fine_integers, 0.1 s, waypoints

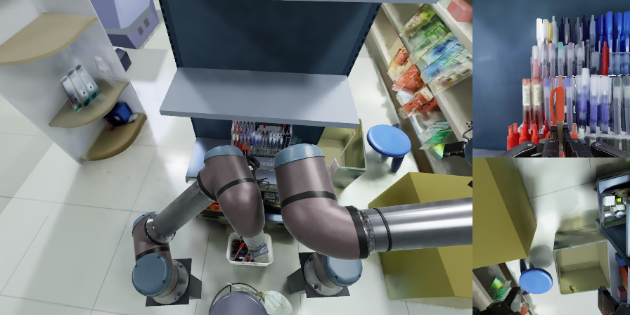R 243 -661 432, 43 -21 -88, 42 91 -1, 87. L 509 -27 142, 100 -1 -7, -1 -100 -3, 8. Camera -102 23 998, 57 -1 -82, -4 -100 -2
24296,-66050,43210,5623,25958,-1600,8740,50886,-2740,14200,-22819,471,-21326,783

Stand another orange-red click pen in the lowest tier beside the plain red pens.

24291,-66028,43211,5626,25947,-1622,8750,51390,-2530,13345,-22704,515,-21366,44
